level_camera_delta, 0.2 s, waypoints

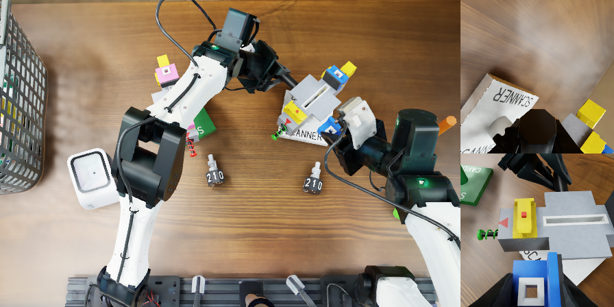R 199 738 283, -51 59 63, 77 -1 64, 34. L 110 810 454, 72 67 21, 52 -71 48, 20. Camera 906, -1 95 30, 100 1 0

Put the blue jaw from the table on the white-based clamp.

R487507507501494502486 L500500500500500500493
